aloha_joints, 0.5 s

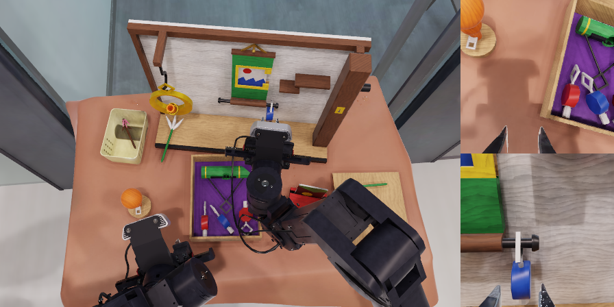R joints 39 134 56 72 47 6, 473 -91 91, 98 -15 -11, -16 -99 -2, 28. L joints -59 82 38 -24 -35 -70, 226 108 97, 61 3 -79, 26 -95 16, 21. Camera 126 -3 813, 37 0 -93, -3 -100 -1
[-1.032, 1.428, 0.660, -0.413, -0.608, -1.230, 0.25, 0.675, 2.334, 0.982, 1.265, 0.824, 0.101, 0.33]

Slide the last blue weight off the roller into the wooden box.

[-1.032, 1.428, 0.660, -0.413, -0.608, -1.230, 0.24, 0.636, 2.343, 1.037, 1.187, 0.763, 0.116, 0.32]
